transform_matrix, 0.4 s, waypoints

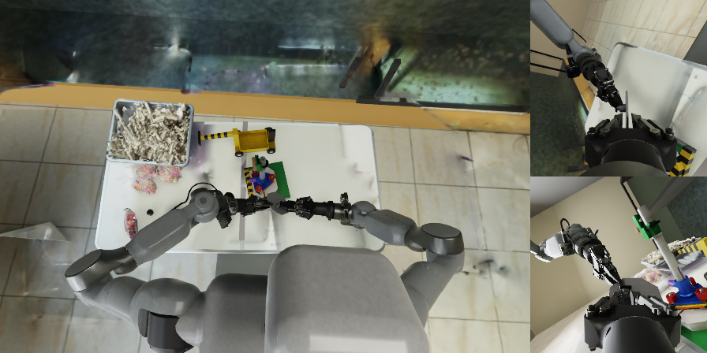R 358 -18 184, 4 100 -2, 86 -4 -50, 18. L 352 28 199, 19 -76 -62, -42 51 -75, 19. Camera 70 47 1388, 32 0 -95, 5 -100 1
right matrix: 0.501 0.864 0.041 0.358 -0.004 -0.045 0.999 -0.018 0.865 -0.501 -0.019 0.184; gripper: 0.018
left matrix: -0.888 -0.418 0.193 0.352 -0.406 0.511 -0.758 0.028 0.219 -0.751 -0.623 0.199; gripper: 0.019

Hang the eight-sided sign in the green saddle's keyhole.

right gripper: 0.000
left matrix: -0.886 -0.422 0.190 0.353 -0.405 0.507 -0.761 0.021 0.225 -0.751 -0.620 0.192; gripper: 0.000
